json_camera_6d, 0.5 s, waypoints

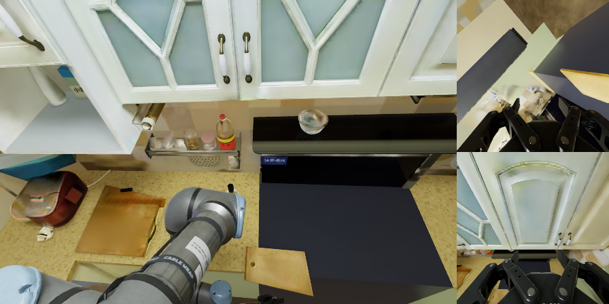R 567 -221 235, 13 -29 95, 99 -1 -14, 87. L 234 608 937, 98 -2 19, -19 -12 97, 88. Camera 1292, -11 -64 -76
{"right": {"position": [0.567, -0.221, 0.235], "rotation": [-0.045, -0.958, -0.284, 0.991, -0.006, -0.137], "gripper": 0.087}, "left": {"position": [0.234, 0.608, 0.937], "rotation": [0.001, 0.992, 0.127, -0.190, -0.125, 0.974], "gripper": 0.088}}

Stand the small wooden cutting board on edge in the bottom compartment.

{"right": {"position": [0.567, -0.221, 0.235], "rotation": [-0.045, -0.958, -0.285, 0.991, -0.006, -0.137], "gripper": 0.088}, "left": {"position": [0.213, 0.643, 1.043], "rotation": [0.341, 0.898, -0.278, -0.428, 0.412, 0.804], "gripper": 0.088}}
